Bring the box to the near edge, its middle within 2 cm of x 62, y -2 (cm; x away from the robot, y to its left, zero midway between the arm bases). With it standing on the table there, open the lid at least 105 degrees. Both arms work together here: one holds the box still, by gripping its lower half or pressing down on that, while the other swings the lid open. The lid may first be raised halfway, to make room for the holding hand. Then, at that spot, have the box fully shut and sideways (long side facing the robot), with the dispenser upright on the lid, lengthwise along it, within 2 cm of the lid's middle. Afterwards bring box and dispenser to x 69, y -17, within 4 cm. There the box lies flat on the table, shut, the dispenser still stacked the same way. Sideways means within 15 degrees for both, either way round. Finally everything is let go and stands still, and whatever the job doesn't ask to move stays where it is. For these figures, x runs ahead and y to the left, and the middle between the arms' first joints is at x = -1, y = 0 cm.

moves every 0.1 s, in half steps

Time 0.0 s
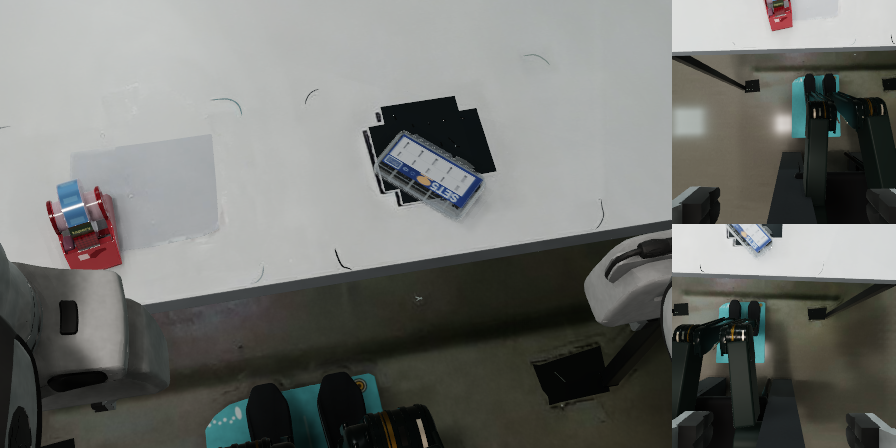C560 R569650312500600500598500520079e592565200 L448649291497600500598503518079e469564177

R496510512500496500500 L498512514502500500462
R491520521500492500500 L496522526504500501464
R484538538500486500500 L495544548506500501480
R476556551498482500500 L493566562506500501500
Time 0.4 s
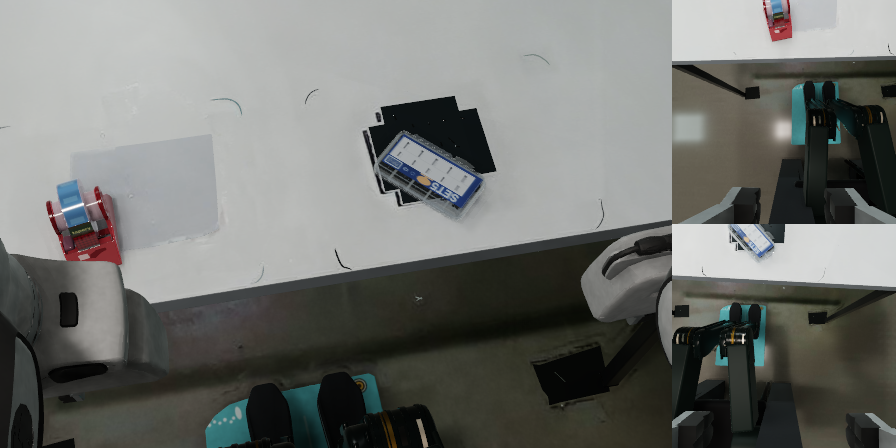C560 R569652315500600502597500523079e592564202 L447650294497600504598503518038e469563180

R473566561496480499500 L493580572504500499507
R470572566494478499500 L493590576502498498500
R469574572494476499500 L492590580502498498500
R468572576494476499500 L493586584504498499500
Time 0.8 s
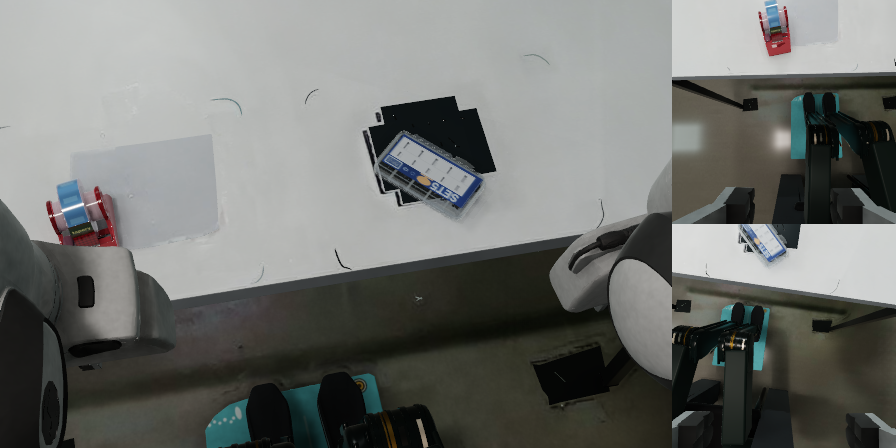C560 R565660323499600502595500532079e589560215 L446660304496599509598502518041e466559193

R474560563494480499500 L495568570
R474558563494480499500 L495564572502498498500
R474560565496480499500 L495566574504498499500
R473562569498478500500 L494570582506498499500
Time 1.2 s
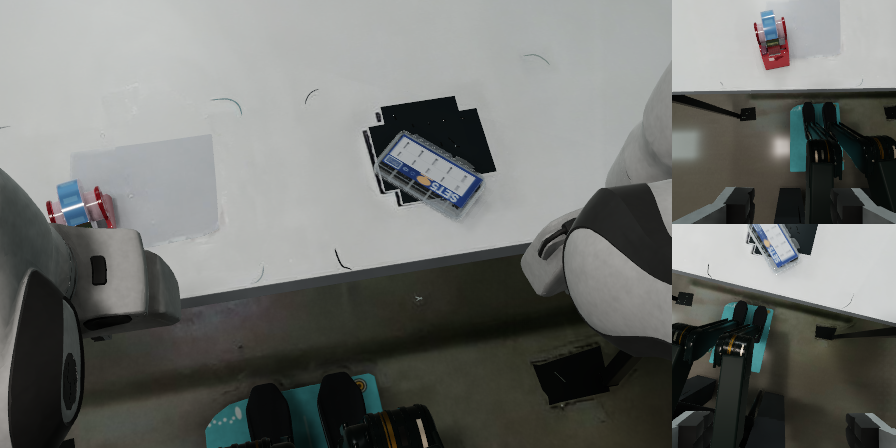C560 R561668331500600501591500541079e586558230 L445668313496599514598502517041e463558207

R477556557498482500500 L496562568
R477562561496480499500 L497568570502496498500
R474566567496478499500 L497570574504496499500
R471570574498476500500 L496574582506496499500
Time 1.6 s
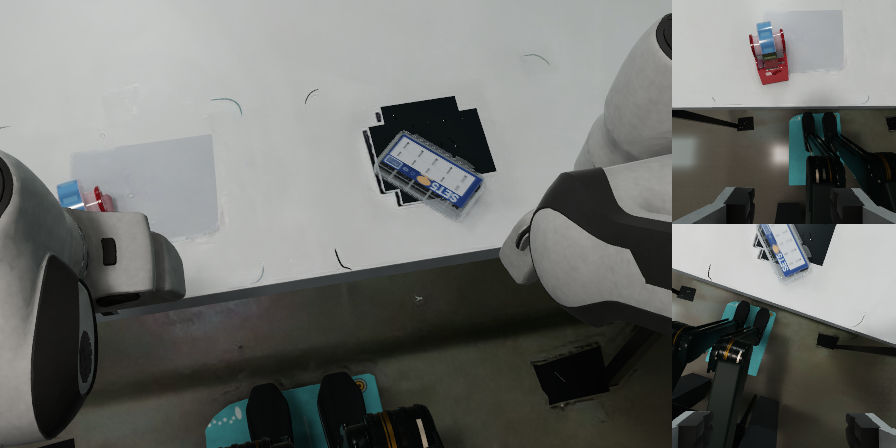C560 R558674337500600501588500548079e583558242 L444675321496599517598501518041e461558219

R477556559498482500500 L499560562
R477562561496482499500 L498552552502498500500
R476564563496480499500 L500544542
R473570571498476500500 L498536538502498500500
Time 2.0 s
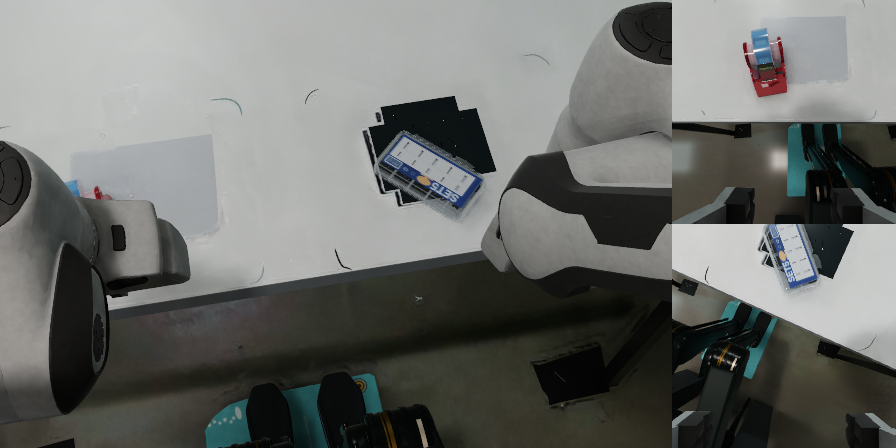C560 R555683347500600500582500557079e579561256 L443682329496598519598500519041e459560231

R477556557498482500500 L499528530
R475562561498482500500 L501522520
R472566563498480500500 L502518514
R469570572500476500500 L502514510
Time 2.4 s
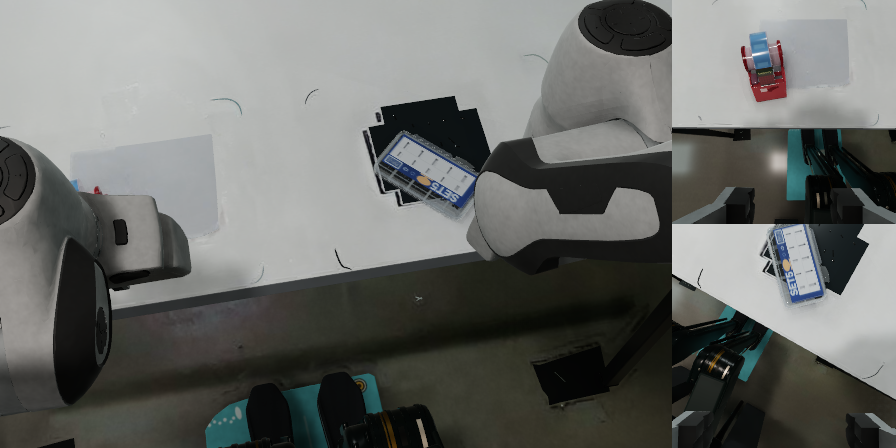C560 R552690354500600500577500564079e576565267 L443684331496598520598500519041e459561234

R473558557500482500500 L503512509
R471562558498482500500 L503512509
R470566562498480500500 L503512507
R467568568500476500500 L501512506
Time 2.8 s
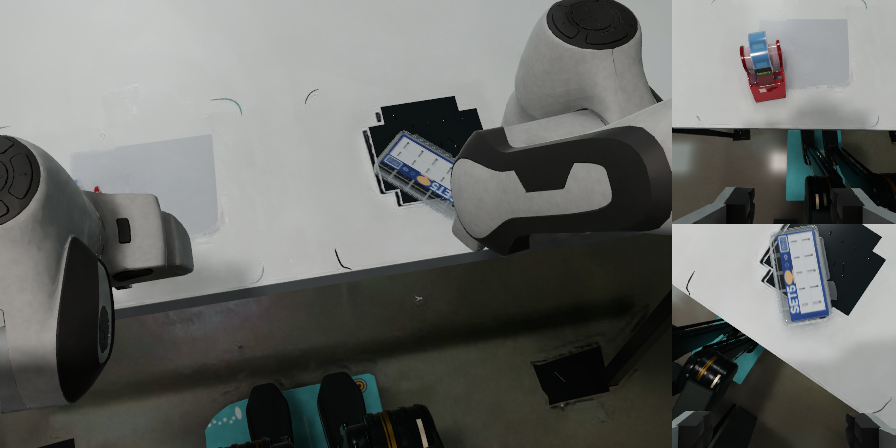C560 R548698362500600500571500571079e573571276 L443684332496598520598500519041e458562235

R473558557500480500500 L499508504
R475558555500482500500 L498504502
R480552550500484498500
R483548548500484498500 L498496500
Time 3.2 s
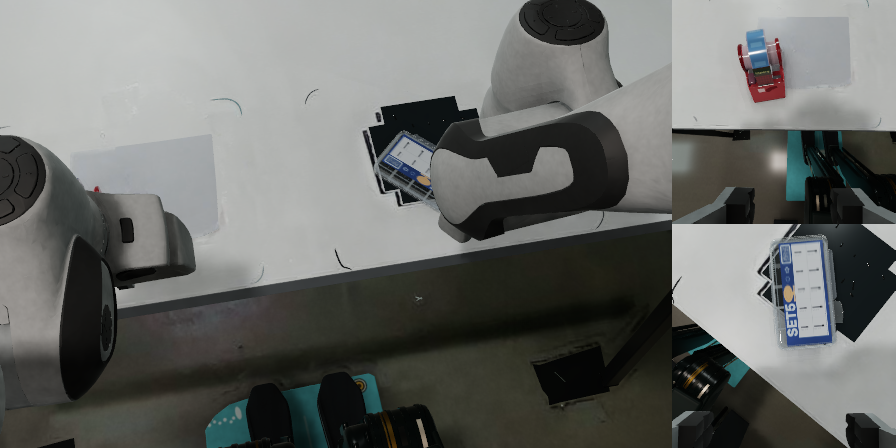C560 R545705369499600500565500576079e571577284 L443686332496598519598500519041e458562237

R485542544500484498500 L498494498
R486538538500486498500 L498496498
R490532529500488498500 L499496496
R492528525500490498500 L499496496
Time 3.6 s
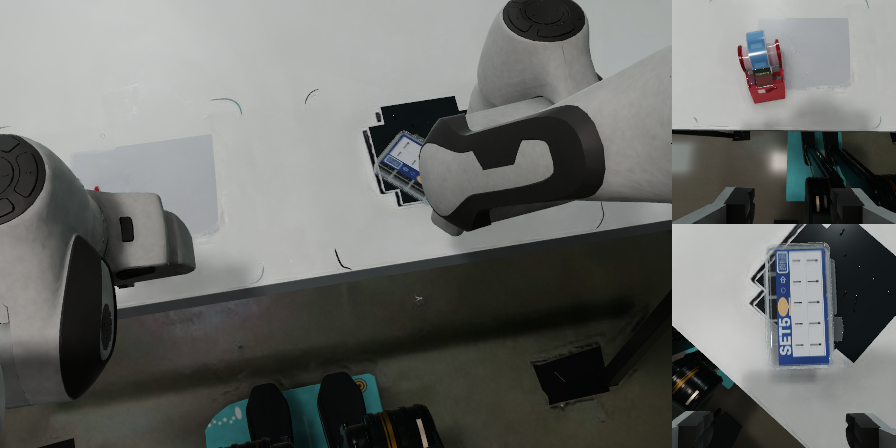C560 R543709373500600500562500579079e569581288 L443686333496598520598500519041e458562237

R493524521500490500500 L499496496
R493524521500492500500 L499496496
R493524519498492500500 L499496496
R495524519498492500500 L499496496
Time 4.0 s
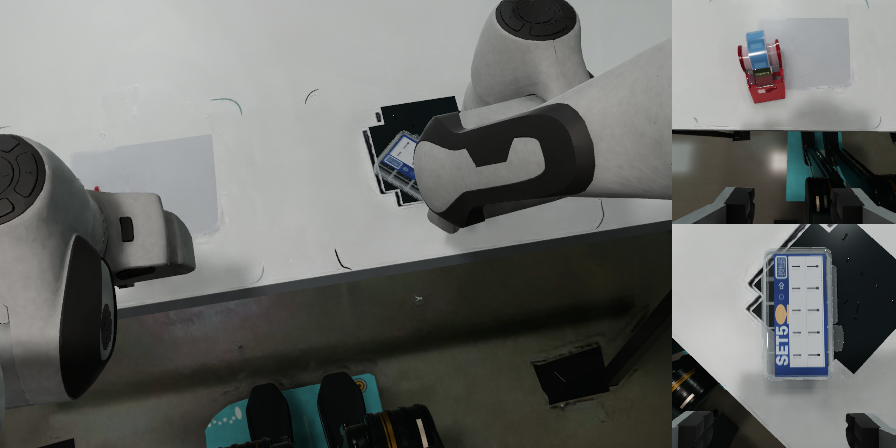C560 R542710375499600500560500580079e569584290 L443686333496598520598500519041e458562236

R497522518498492498500 L499496496
R500518512498494498500 L499496496
R501514508 L499496496
R501512506 L499498496
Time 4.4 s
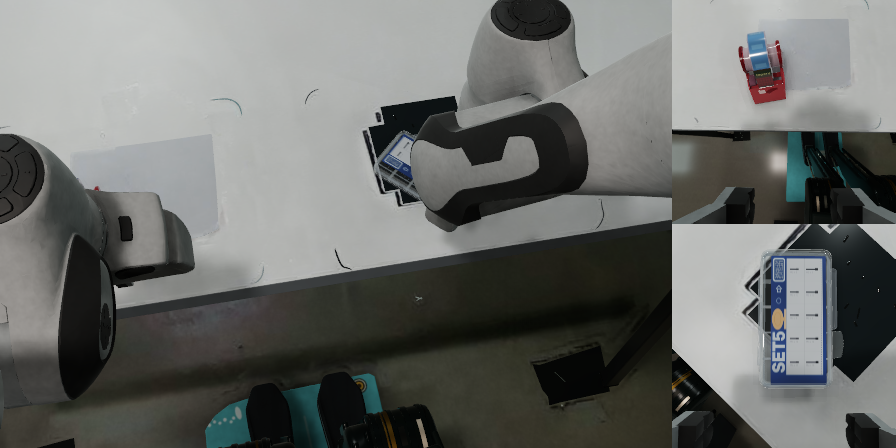C560 R542712377500600501559500581079e568585292 L443685333496598520598500519041e458562236

R501510504 L501498496
R501510504 L501500494
R502508502 L501500494
R502506502 L501502494
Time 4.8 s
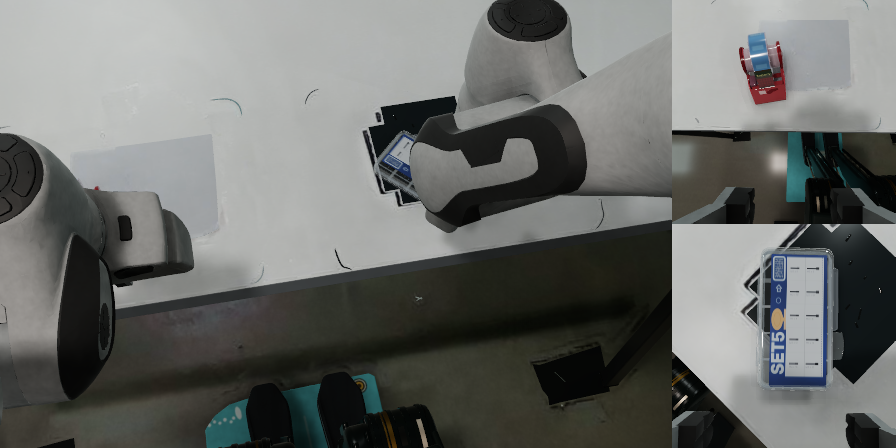C560 R542713377500600500558500582079e568586292 L443685333496598520598500519041e458562236

R502504502 L501502496
hold
hold
hold
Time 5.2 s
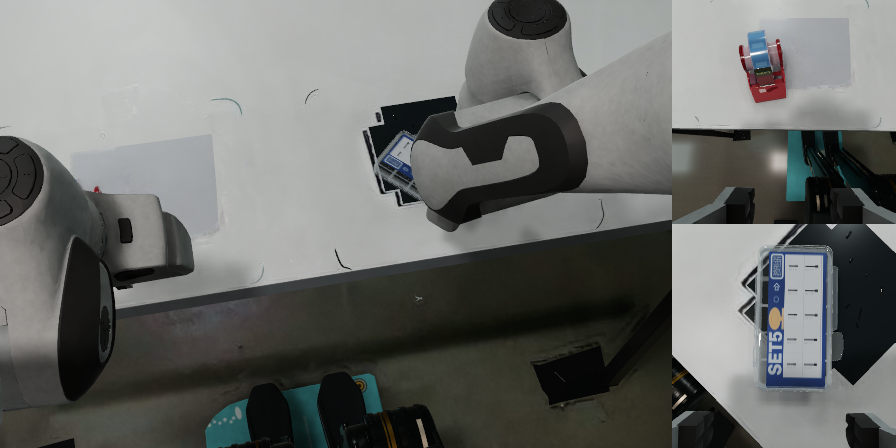C560 R542713378500600500557500582079e569587293 L443685332496598520598500519041e458562236

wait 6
R502502498
R504506499
R510516501
R516528504
R517538507
R519546511
R514550514
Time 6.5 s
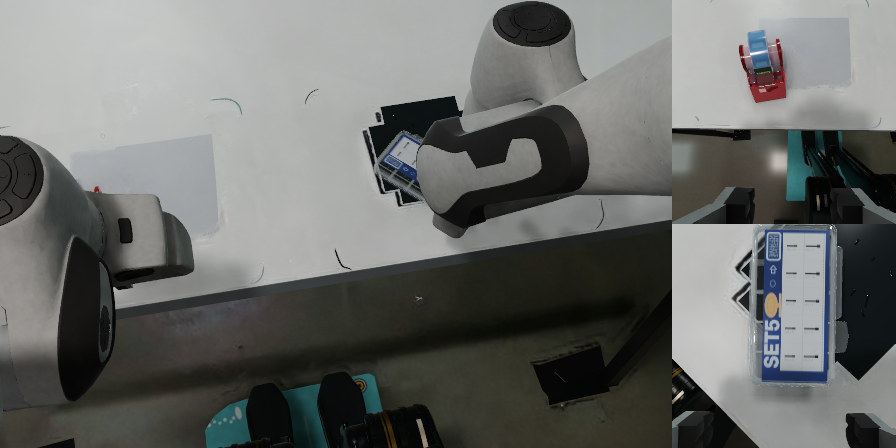C560 R544717377501600498557501582079e569588295 L443685332496598520598500519041e458562236

R507554517
R499552518
R493548517
R493534517
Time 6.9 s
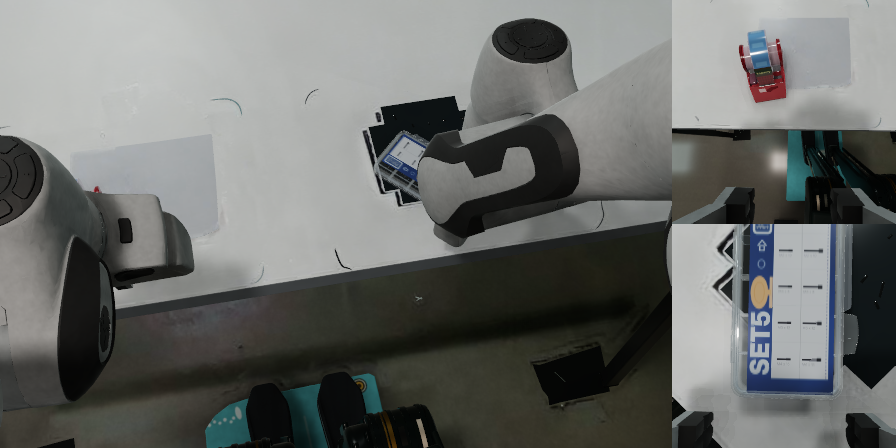C560 R545724378501600497557502582079e569593298 L443685332496598520598500519041e458562236

R487524518
R483514522
R481510519
R479508519
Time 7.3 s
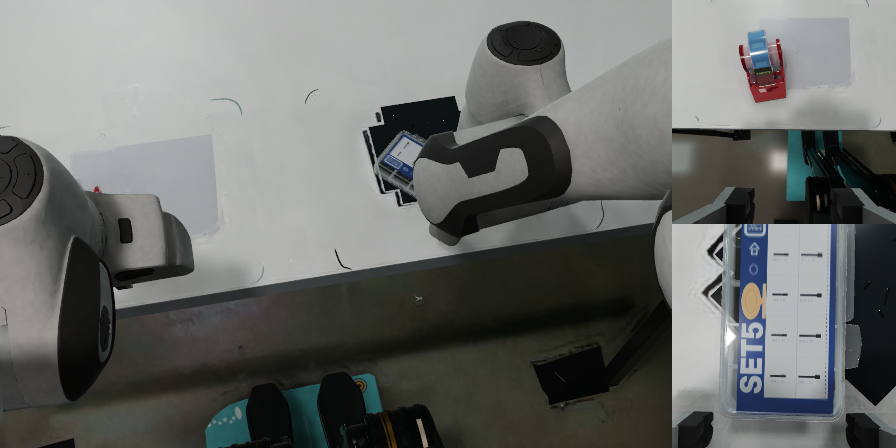C560 R543725380500600498557502582079e568595299 L443685332496598520598500519041e458562236

R479508517
R477508517
R480508515
R480508513
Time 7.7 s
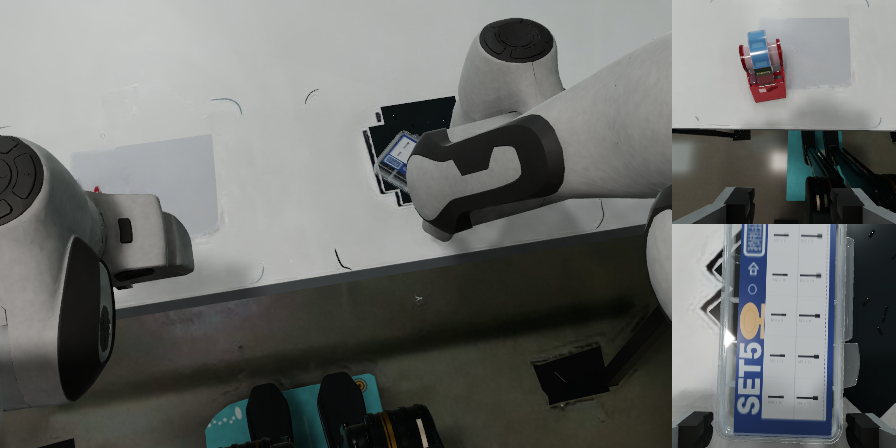C560 R541726381500600499556501583079e568596300 L443685332496598520598500519041e458562236

R484508510
R489506506
R491506505
R493504503
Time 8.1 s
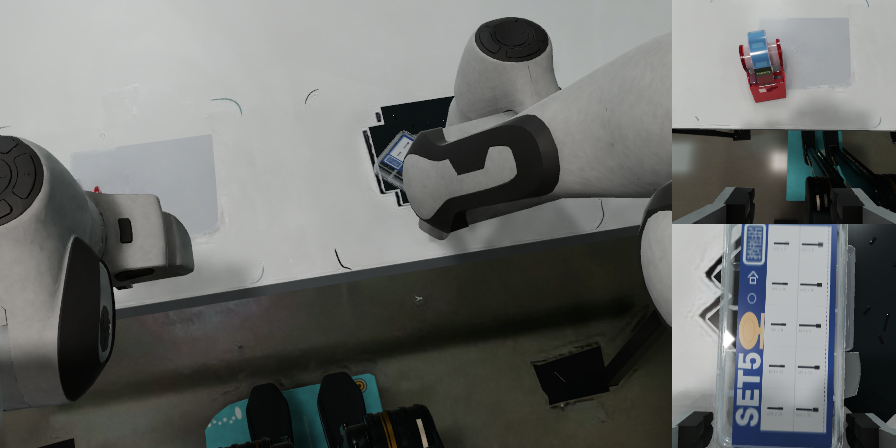C560 R540726382499600499556501583079e567597300 L443685332496598520598500519041e458562236

R493504503
R493504503
R493504503
R496504501
hold
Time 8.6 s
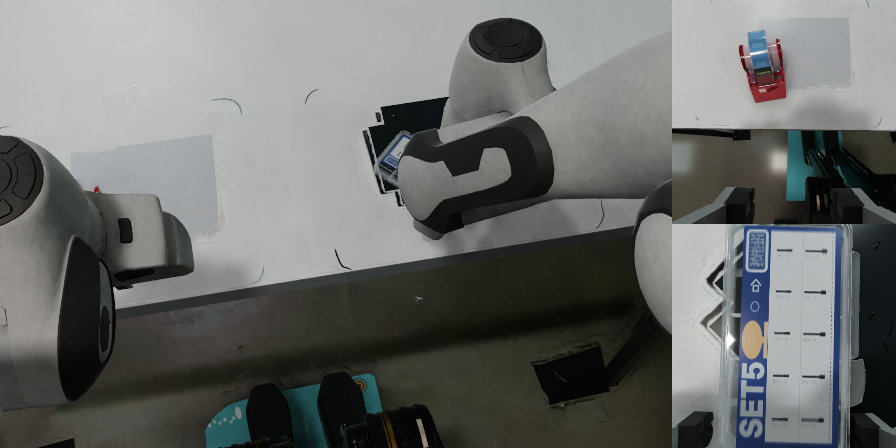C560 R539726382500600499557501582079e567597300 L443685332496598520598500519041e458562236

R504502503
R506500501
R504498501
hold
